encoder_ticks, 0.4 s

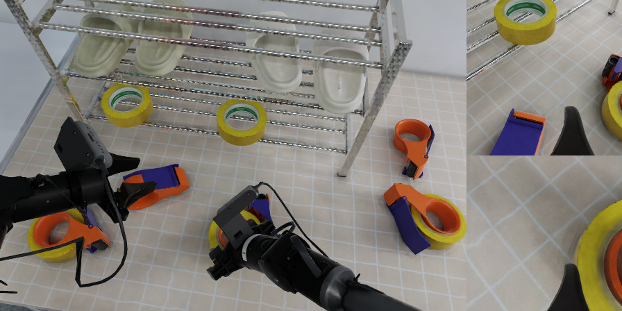R joints 54 102 -61 -1 20 5, 249 58 80, 32 46 -83, 79 -61 -3, 55. L joints 18 62 -44 -63 59 89, 287 215 232, 62 -59 -53, -69 -72 -1, 51. Camera 13 2 768, 54 10 -84, 18 -98 0
2667,3204,1355,2032,2280,2103,55,2248,2753,1548,1328,2725,3058,51

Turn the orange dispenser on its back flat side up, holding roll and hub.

2665,3202,1355,2041,2279,2092,54,2253,2755,1546,1328,2724,3061,50
